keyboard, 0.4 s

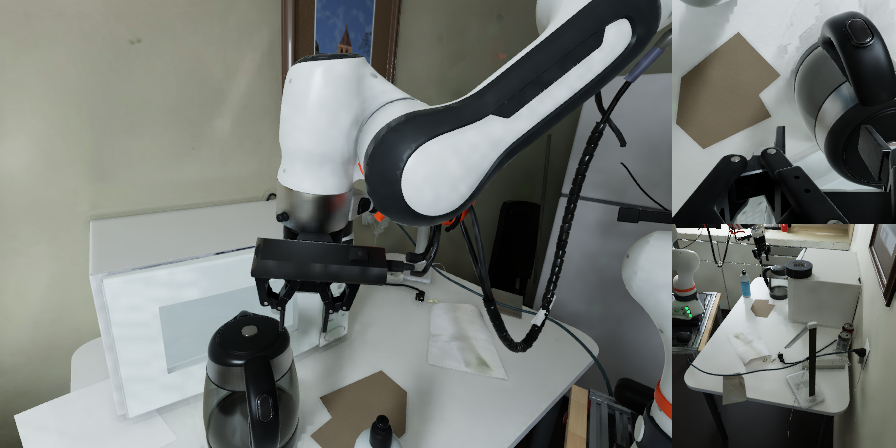R -36 278 407, -9 99 14, -99 -8 -7, 58. Camera 551, 1 30 95, 100 -4 0

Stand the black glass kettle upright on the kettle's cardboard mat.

> a33 f5 s15 i1 q9 l1 z4
